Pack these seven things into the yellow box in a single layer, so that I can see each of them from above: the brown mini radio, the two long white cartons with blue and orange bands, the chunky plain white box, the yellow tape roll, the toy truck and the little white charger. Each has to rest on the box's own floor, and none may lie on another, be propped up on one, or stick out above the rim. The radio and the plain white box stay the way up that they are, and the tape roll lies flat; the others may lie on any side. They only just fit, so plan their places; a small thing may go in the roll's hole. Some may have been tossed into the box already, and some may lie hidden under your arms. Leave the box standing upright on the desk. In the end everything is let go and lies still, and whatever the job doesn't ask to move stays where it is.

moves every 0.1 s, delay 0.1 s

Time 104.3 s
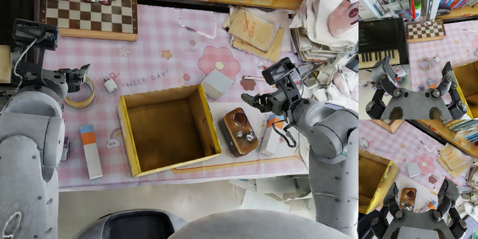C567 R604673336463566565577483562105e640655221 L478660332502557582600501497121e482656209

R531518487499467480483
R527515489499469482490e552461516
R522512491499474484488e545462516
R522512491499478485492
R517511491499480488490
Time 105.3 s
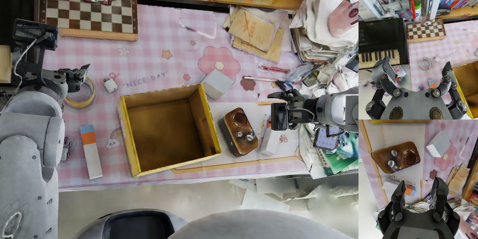C567 R621687324460589523483468593068e678616239 L478660332502557582600501497121e482656209

R521508494500479487491
R520506495501478486494
R520508493500473485495
R522509492499469484500
R523511492500467482500
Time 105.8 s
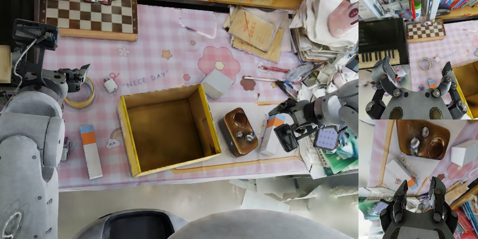C567 R630693318477597506437480575057e679603248 L478660332502557582600501497121e482656209

R521513490499466482500
R513511490498474487500
R508507494499482491500
R503503498500491496500
hold
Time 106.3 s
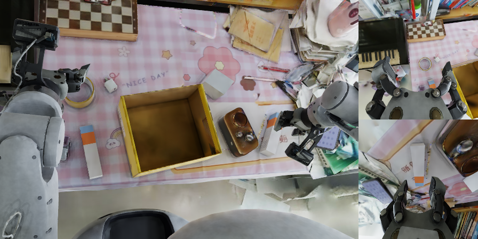C567 R640699314500600500408500540057e678602253 L478660332502557582600501497121e482656209

R498499501
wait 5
R500509499
R500519498500499501500
R501528496
R502532497
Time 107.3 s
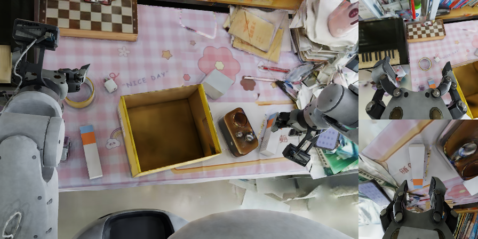C567 R639702314499600500407499538057e677603254 L478660332502557582600501497121e482656209

R501528497
R501521497
R501511498500500500460
R501505498500500500460
R501501499500500500460
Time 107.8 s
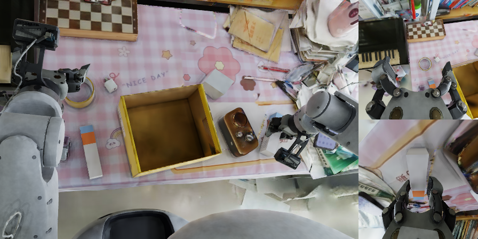C567 R639713314499600500407499537040e675607256 L478660332502557582600501497121e482656209

R501501499500500500466e500497503
R501501499500500500466
R501501499499500499466
hold
hold
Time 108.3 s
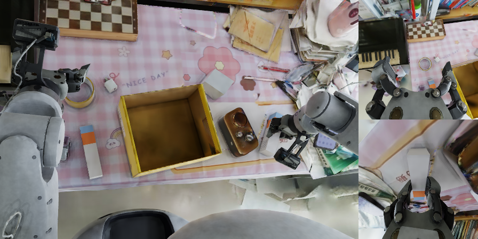C567 R639713314499600500407499538034e675606257 L478660332502557582600501497121e482656209

hold
hold
R501491499
R501482499
R501464502
R501451503
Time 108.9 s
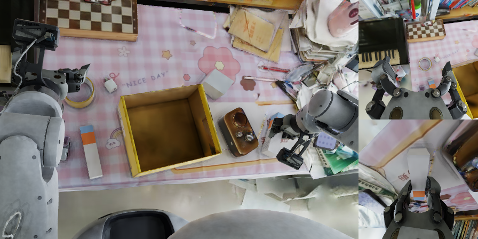C567 R639710312500600499407500537034e676605256 L478660332502557582600501497121e482656209

R497446504502502500490
R494448503502503500490
R489460502501503500490
R486470501500504499490
R483475499499507497490e481425535
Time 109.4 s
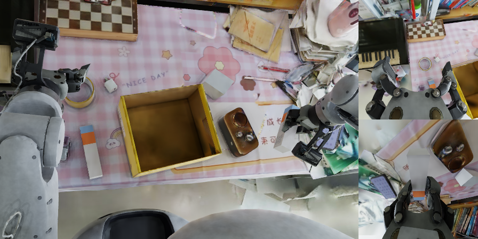C567 R635688311498600497409499541034e678594253 L478660332502557582600501497121e482656209

R481471499499509494490e473418539
R480471497498513491490e462417542
R478474495498516489490e456428540
R469482492496518489490e451446541
R459489488495519490490e447462542
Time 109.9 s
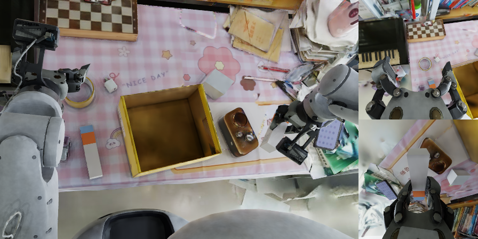C567 R623681309499600494414502551034e670574266 L478660332502557582600501497121e482656209

R447495485493520490490e436469546
R438498482492521490490e422471546
R431500481492522490490e411475543
R428501481492522490490e406481536
R427501482492522490490e408489527
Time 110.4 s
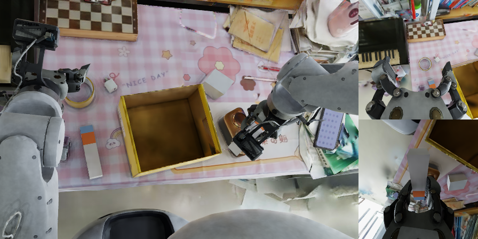C567 R597678302505598481438518577034e641560284 L478660332502557582600501497121e482656209

R430502483493520490490e416497518
R438502486495517492490e432504510
R446502488496514494490
R463501493497510496490
R475501496498506497490
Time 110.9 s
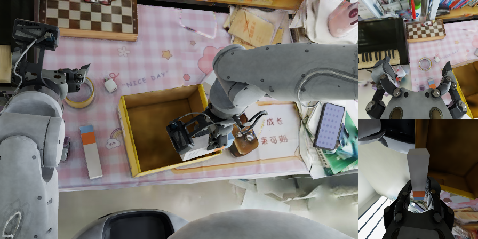C567 R567679294508594467470534589034e609560291 L478660332502557582600501497121e482656209

R489501500499504498490
R496500501e501504502
R501500502e505503502
hold
R501499502
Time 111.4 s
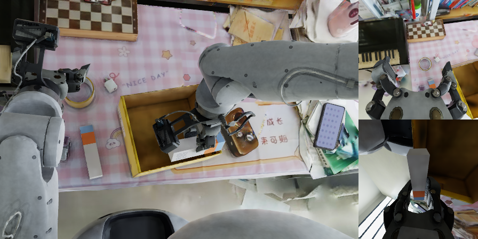C567 R562679293509593465475536590034e604562291 L478660332502557582600501497121e482656209

R501499502
R501499502
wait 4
R501511500502499499490
R501521500503499499490
R500534497
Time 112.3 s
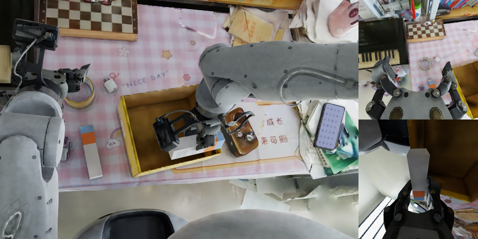C567 R562681294509594467475534591034e604563292 L478660332502557582600501497121e482656209

R500541497
R500542496e498539511
R500540496e500539509
R498531496
R498524497
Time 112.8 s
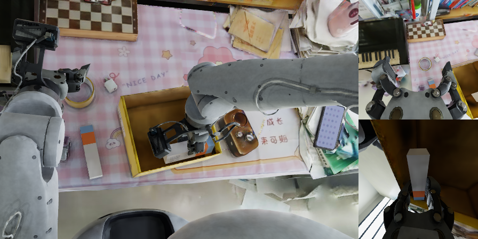C567 R563700294510594468475533591034e602577296 L478660332502557582600501497121e482656209

R499520498
R500520497
R500518497
R499517498
R499510498
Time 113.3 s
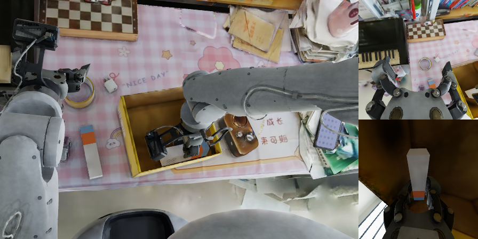C567 R563709294510594468475534591034e600585296 L478660332502557582600501497121e482656209

R499504498e502507501
R499501499e503505501
R498501499
R499501499
hold
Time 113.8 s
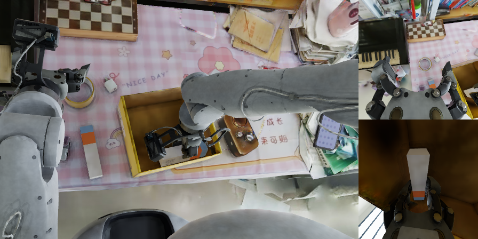C567 R563711294510594468475534591034e601588297 L478660332502557582600501497121e480656209

hold
R499502499 L500503497497506503500
R499503499 L501506495494512506500
R500502500500500500514 L497510491490521512500
R500502500500500500514 L498513487486529517500
R499501499500500500512 L495514486484532519500
R500500500 L496514486484533519500e438470526
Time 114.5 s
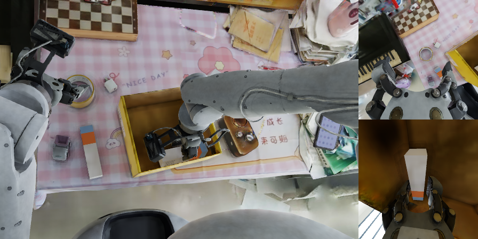C567 R562711293510594468475534591045e601589297 L479665327518573566590515460121e467652214

R500496500 L496515486484533519500e438463528
R500492500 L495516485484533520500
R500484500 L497515486486534519500
R500477501 L498515487487534517500e460452532
R500474502 L495515487489531516493e468455528
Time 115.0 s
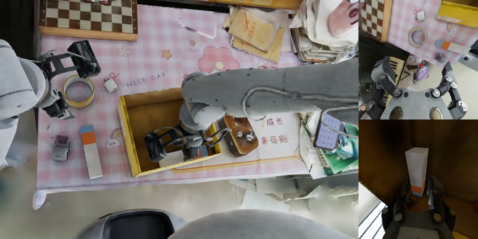C567 R562707293510594467475534591046e602585297 L480673318521593530542518411121e443636228

R501473502 L494513488492529514493
R508462505 L497511490494524510491
R514450508502500502500e533465495 L498509491495520508495e476440525
R529452518505501504500e552465492 L494508492496519509493e478427527
R540460523506501506500 L491508492497519509495e487428528
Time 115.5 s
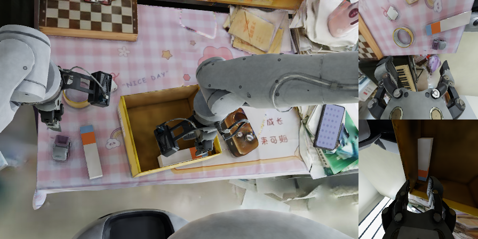C567 R565692294510594468474533591046e608573296 L481679313514598511499511401110e432616239

R551472526507502507500 L490508491497522508491e497430529
R557480528507502507500 L490509490497524508494e505434530
R560485527506503507500 L489511487497530509486e513437530
R559486528507503507500e570507469 L490513486497536509489e517449528
R558486528507503508500e568513464 L490515483498541508476e513470518
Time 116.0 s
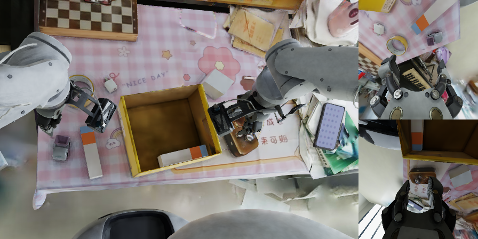C567 R593678309498598481471518594046e641564286 L481685308506600502455505411094e431587253

R556486527507503509500 L494517481499543505482
R556486528507504508500 L499519479499544502473
R554487527507504507500 L500519479499546501482
R541490520506503506500 L498518478499544502489e516480515
R527493514504503504500 L497517480500540502500e517483515
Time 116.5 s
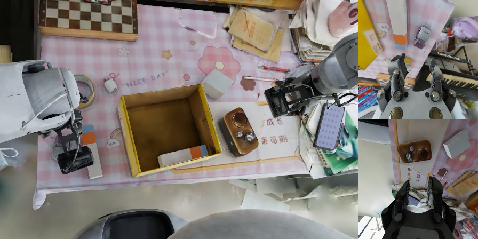C567 R620672322486599493471503596046e666570270 L480693300501600501405502468058e436577260

R512496507502502502500e499490496 L497513485499530502500
R506498503e494486502 L498509489499520501500
R503498501 L499504495500510500500
L499501497
hold
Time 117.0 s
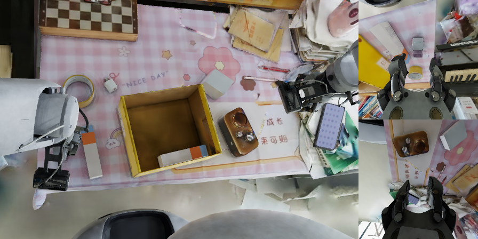C567 R625671325483598495473500596046e667569267 L479698294500600500400500507057e441573264

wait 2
L501510499
L502521499
L501530499
L501534500
L500529499
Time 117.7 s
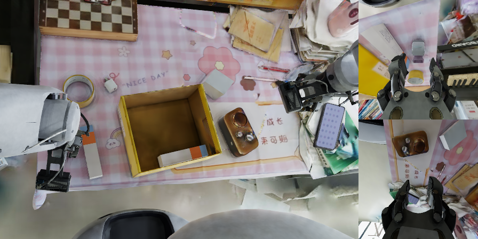C567 R625671325483598496473500596046e667569267 L479705294500600500400500508057e443577267

L500521499
L500511500500500500460
L501504501500500500460
L501500501500500500460
L500500501500500500463
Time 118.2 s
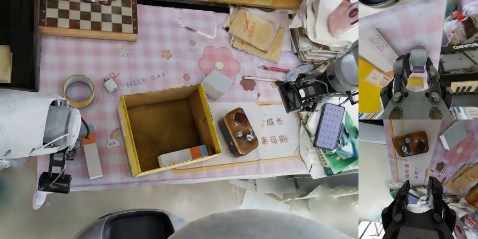C567 R625671325483599496473500596046e667569267 L479714294500600500400500508037e445583269

L500500501500500500463
L500500501500500500463
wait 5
L500491500
L501481500
L505464500499494501490
L510453498498488502490
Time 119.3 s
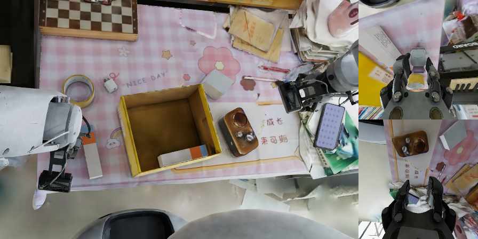C567 R625671325483599496473500596046e667569267 L480709294499600499400500507037e444580269

L526451499497478503490
L536455497495468505490
L542467497494468504490
L540479496494470503490e525492519
L534485496494472504490
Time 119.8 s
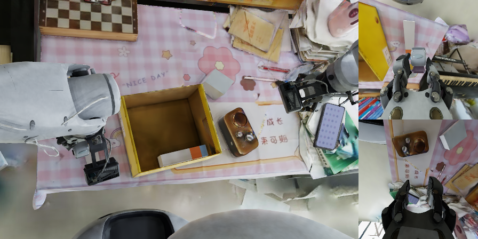C567 R625671325483599496473500596046e667569267 L494689292495599488409490460037e445575268

L530485497495471506490e538478521
L532484497494469507490e544474520
L534484496493466508490e551471518
L537483497493463509490e555470515
L539482497493460509490e555472511
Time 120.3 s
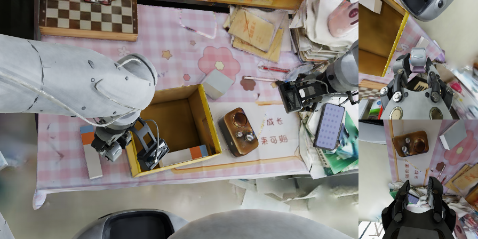C567 R625671325483599496473500596046e667569267 L510682289497597474440478423037e463566277

L543482497492457510490e552477507
L544482497492456510490e546483504
L543490496492458509490e537493504
L540497496492462508490e527502504
L523508497495478505490
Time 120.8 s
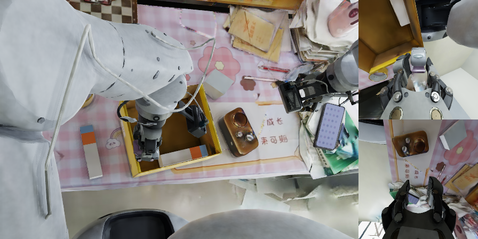C567 R625671325483599496473500596046e667569267 L532675287508592462508462408037e483559281

L510516498498491502490
L503512498499497501490
L500505499
hold
hold
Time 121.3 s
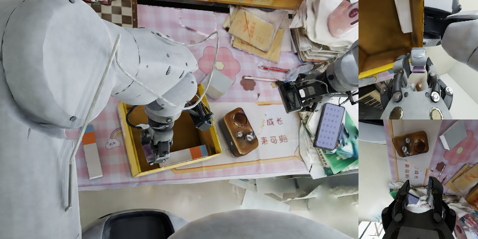C567 R625671325483599496473500596046e667569267 L537679286510591461522459411037e487563283

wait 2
L501508499500499499490
L503516498501498498490
L502527498
L500534498
L499538499
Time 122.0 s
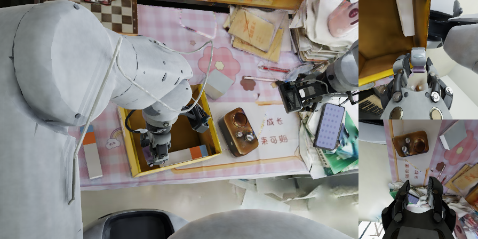C567 R625671325483599496473500596046e667569267 L537687286513592462523460411037e487568284

L499538499e500536506
L500532499e498532504
L502526498
L501520500
L500517499
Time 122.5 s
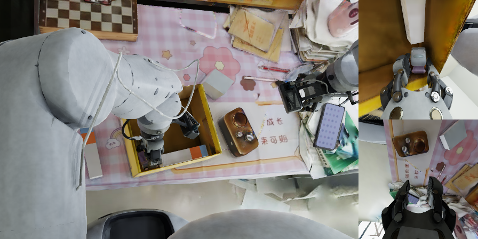C567 R625671325483599496473500596046e667569267 L537702286512592462523460411037e488581286

L500516499
L500516500
L500515499
L500514500
L500508499
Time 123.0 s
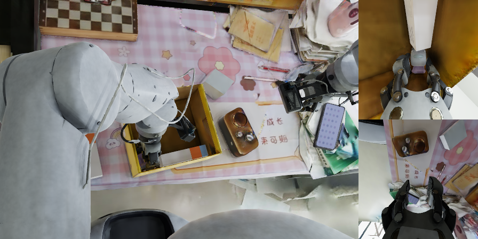C567 R625671325483599496473500596046e667569267 L537711286512591462523460412037e490588287

L499503500e497505500
Le496504500
hold
hold
hold
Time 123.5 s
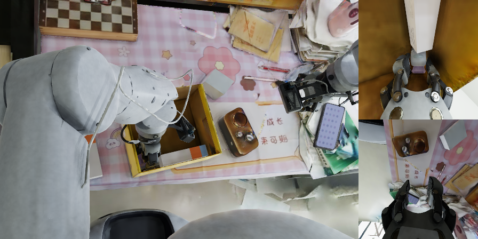C567 R625671325483599496473500596046e667569267 L537712286512591461523459411037e490590286

hold
R497504498500493500506 L499501500500499501514
R495507496501486500506 L499501500500499501512
R490514493502475499516 L499501500500500500510
R486519489503466499514e492503511
R483522487503461498522 L500496500
R483523486503460498516 L500492500
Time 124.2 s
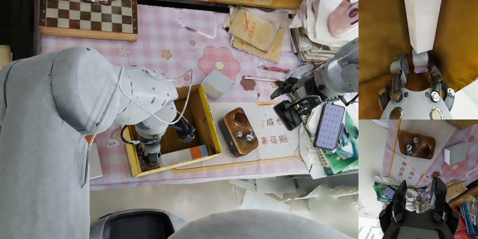C567 R621676323488599494436496577065e665570270 L537712285512591461523459412048e490590286

R483524485503459498523 L500483500
R484524485503458497516e473489521 L500477501
R484523485503458497519e471490522 L501473502
R485523485503458497512 L501473501
R485523485503459497507 L501460500e483473497
